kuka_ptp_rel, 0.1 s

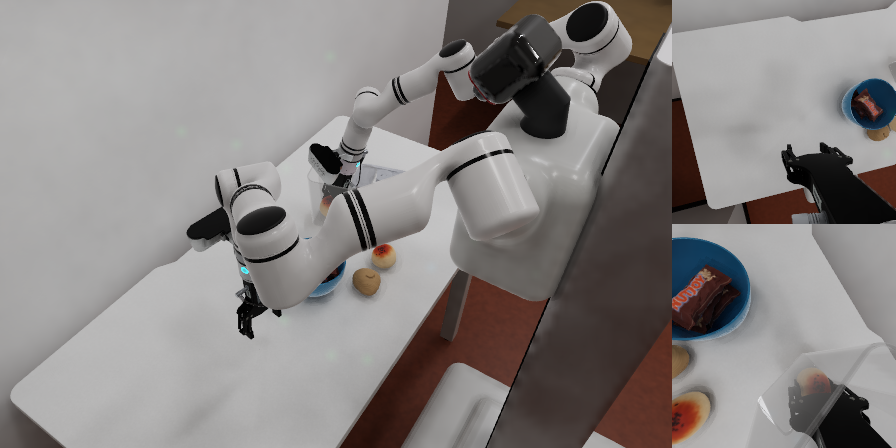R joints 66 109 30 22 84 -44 -221, 466 -141 39, 24 5 -97, 89 -41 20, 49. L joints -44 -68 -44 -83 -80 71 153, 322 300 153, -1 0 -100, -16 -99 0, 62. Camera -136 744 1006, 40 -60 -70, -83 -56 0

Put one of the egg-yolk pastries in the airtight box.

R: PTP_REL {A1 0.02, A2 0.51, A3 0.23, A4 -0.97, A5 0.29, A6 0.17, A7 -0.83}
R: GRIP(42.9)
L: GRIP(62.0)
